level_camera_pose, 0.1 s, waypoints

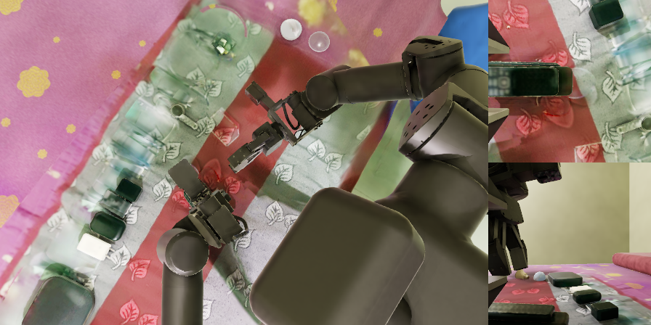R -24 1038 187, -79 0 -62, 0 100 0, 68. L -86 1079 97, -16 97 20, 79 0 61, 57. Camera 1224, 0 98 18, 100 0 0
R494759297421500438500600500068 L479770274484597520579500561057

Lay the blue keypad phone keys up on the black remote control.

R494759297422501438500600501069 L480768272485597520579500561058
